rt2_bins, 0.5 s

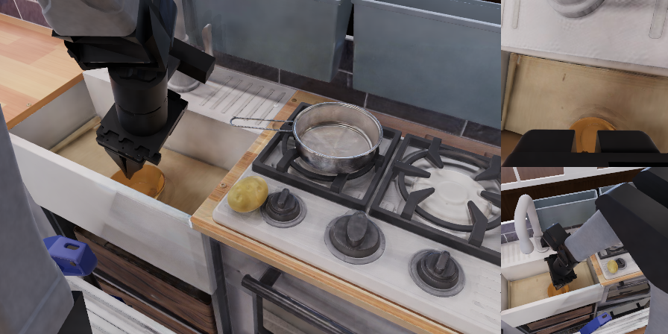R 275 195 -53, 24 37 -90, 16 -93 -34, 0. Camera 11 -155 351, 61 37 -70, 50 -87 -3

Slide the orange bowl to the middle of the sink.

0 147 135 108 137 108 106 255
